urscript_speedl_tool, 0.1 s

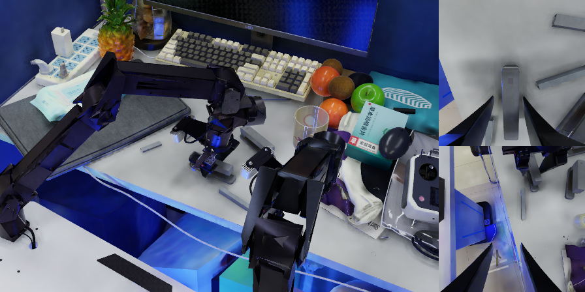R 89 924 802, -44 82 37, 66 1 75, 39. L -23 1003 995, -16 98 9, 53 1 85, 48. Camera 1024, 0 69 73, 100 0 0

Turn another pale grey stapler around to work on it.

speedl(in_tool([0.000, 0.000, 0.000, 0.00, 0.00, 0.00]), a=5) # right
rq_move(139) # right
speedl(in_tool([0.000, 0.000, 0.000, 0.00, 0.00, 0.00]), a=5) # left
rq_move(116) # left
